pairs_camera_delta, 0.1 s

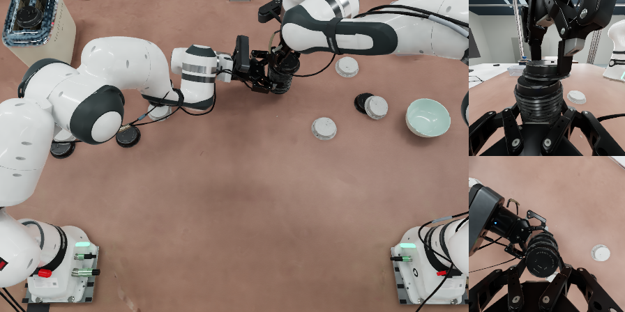R 159 -286 1022, 0 36 93, 81 -55 21, 76. L 156 -268 1101, 98 7 20, 1 93 -36, 84. Camera 1034, -1 -36 -93

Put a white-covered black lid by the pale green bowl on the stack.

R: position x=-7 y=-8 z=+1 rotation rx=-0.5 ry=+0.2 rz=-0.2 grip=-40 | L: position x=+0 y=+0 z=+0 grip=-11
